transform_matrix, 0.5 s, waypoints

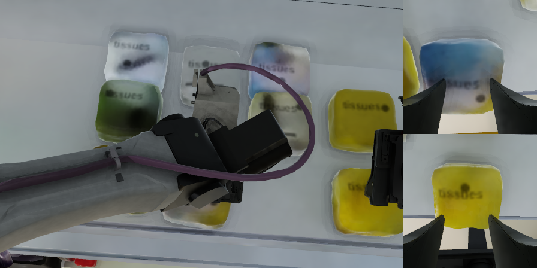R 193 -288 109, 41 -1 -91, -4 -100 0, 55. L 209 -19 71, 44 -6 -89, -9 -100 3, 55. Camera 18 9 705, 39 -3 -92, 2 -100 4
right matrix: 0.912 -0.038 0.409 0.193 -0.035 -0.999 -0.013 -0.288 0.409 -0.002 -0.912 0.109; gripper: 0.055
left matrix: 0.892 -0.087 0.443 0.209 -0.066 -0.996 -0.062 -0.019 0.447 0.026 -0.894 0.071; gripper: 0.055

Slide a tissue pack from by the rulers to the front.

right matrix: 0.912 -0.035 0.409 0.191 -0.031 -0.999 -0.016 -0.288 0.410 0.002 -0.912 0.081
left matrix: 0.908 -0.035 0.417 0.286 -0.036 -0.999 -0.005 -0.014 0.417 -0.010 -0.909 0.049
